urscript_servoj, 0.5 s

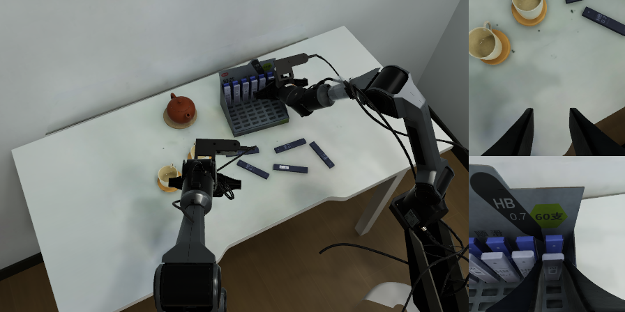R joints 36 122 -72 73 -31 -55, 521 -164 91, 82 -12 -56, -14 -99 1, 17. L joints -17 72 -45 -1 46 -1, 246 182 164, 33 -17 -93, -48 -88 -1, 31. Camera -250 365 1123, 48 -25 -84, -46 -89 0
servoj([0.6251, 2.1366, -1.2534, 1.2800, -0.5483, -0.9595]) # right
rq_move(211) # right
servoj([-0.3005, 1.2550, -0.7905, -0.0101, 0.8061, -0.0251]) # left
rq_move(177) # left

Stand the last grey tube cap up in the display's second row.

servoj([0.6257, 2.1518, -1.2758, 1.2889, -0.5205, -0.9571]) # right
rq_move(173) # right
servoj([-0.3168, 1.3717, -0.8492, -0.1284, 0.7424, 0.1742]) # left
rq_move(176) # left
